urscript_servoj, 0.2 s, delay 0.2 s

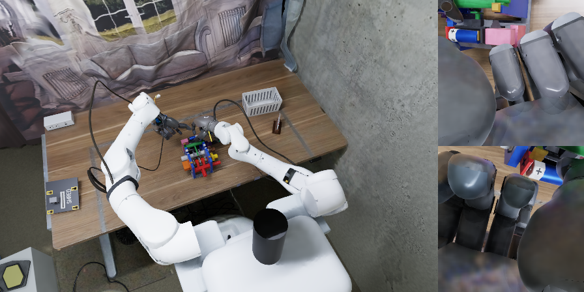R joints -34 -22 -41 -106 -57 -37 45, 593 2 116, 5 30 -95, -97 24 3, 26, tips -49 -147 231, -46 -181 230, -8 -128 156, 13 -124 144, 20 -139 139. L joints -20 26 78 -63 -23 53 -52, 597 55 158, -58 -58 -56, 46 33 -82, 93, tips -70 123 226, -70 230 222, -16 144 139, 0 148 130, 17 150 127. Camera -195 170 1238, 52 -19 -83, -34 -94 0
servoj([-0.5966, -0.3798, -0.7182, -1.8443, -0.9905, -0.6473, 0.7769]) # right
rq_move(186) # right
set_thumb([-0.049, -0.147, 0.231]) # right
set_index([-0.046, -0.181, 0.230]) # right
set_middle([-0.008, -0.128, 0.156]) # right
set_ring([0.013, -0.124, 0.144]) # right
set_little([0.020, -0.139, 0.139]) # right
servoj([-0.3437, 0.4613, 1.3669, -1.1068, -0.3930, 0.9203, -0.9039]) # left
rq_move(7) # left
set_thumb([-0.070, 0.123, 0.226]) # left
set_index([-0.070, 0.230, 0.222]) # left
set_middle([-0.016, 0.144, 0.139]) # left
set_ring([0.000, 0.148, 0.130]) # left
set_little([0.017, 0.150, 0.127]) # left

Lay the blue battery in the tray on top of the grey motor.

servoj([-0.5952, -0.3789, -0.7174, -1.8493, -0.9927, -0.6475, 0.7733]) # right
rq_move(181) # right
set_index([-0.046, -0.180, 0.230]) # right
rq_move(0) # left
set_index([-0.069, 0.230, 0.222]) # left
